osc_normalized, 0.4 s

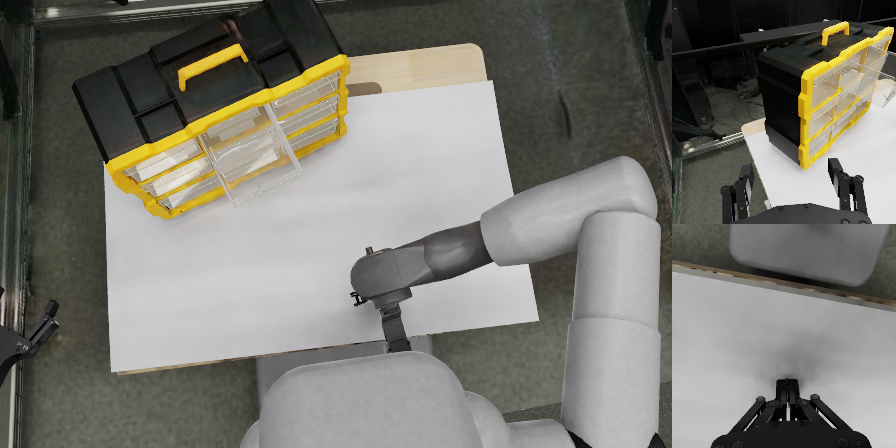R 243 -56 7, 0 1 -100, -23 97 1, 2. L 257 437 321, 90 -35 -26, -36 -93 1, 72. Camera 131 27 1132, 22 -2 -97, -11 -99 0

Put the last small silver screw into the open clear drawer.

[-0.003, 0.001, 0.108, 0.000, 0.000, 0.000, 1.00, 0.000, 0.000, 0.000, 0.000, 0.000, 0.000, -1.00]
